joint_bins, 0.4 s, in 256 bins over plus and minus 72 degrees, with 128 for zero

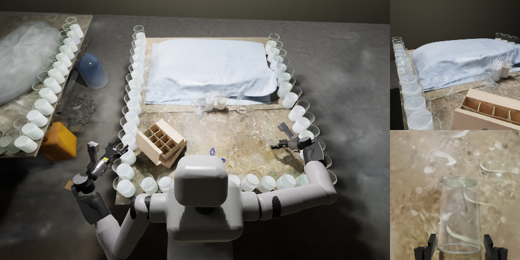R joints 40 72 -61 -59 47 20 43, 466 -509 52, 44 25 -87, 49 -87 0, 70. L joints 32 27 -56 -116 -30 32 -60, 355 428 283, 88 -37 -31, -37 -93 5, 70. Camera -142 34 1265, 51 -1 -86, -1 -100 0

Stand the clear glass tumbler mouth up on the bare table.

129 122 127 135 126 126 128 245 128 128 128 128 128 128 128 255
